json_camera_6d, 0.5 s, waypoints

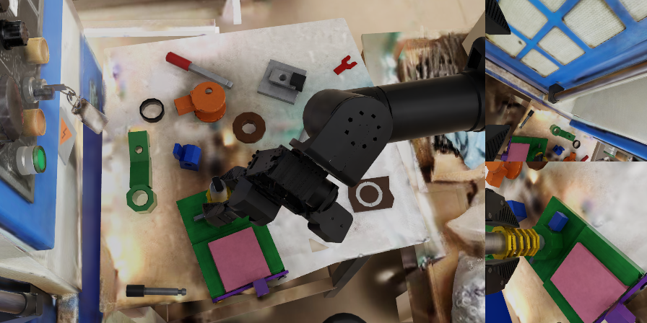R -40 58 983, -45 10 89, -47 82 -33, 40. L -209 256 449, -32 -10 94, 81 -55 21, 108. Camera 1039, 0 -37 -93
{"right": {"position": [-0.040, 0.058, 0.983], "rotation": [0.759, 0.566, 0.321, -0.471, 0.818, -0.329], "gripper": 0.040}, "left": {"position": [-0.209, 0.256, 0.449], "rotation": [-0.493, -0.832, -0.256, 0.810, -0.546, 0.213], "gripper": 0.108}}

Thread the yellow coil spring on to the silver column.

{"right": {"position": [-0.041, 0.064, 0.996], "rotation": [0.760, 0.568, 0.317, -0.473, 0.817, -0.331], "gripper": 0.000}, "left": {"position": [-0.209, 0.256, 0.449], "rotation": [-0.493, -0.832, -0.256, 0.810, -0.546, 0.213], "gripper": 0.108}}
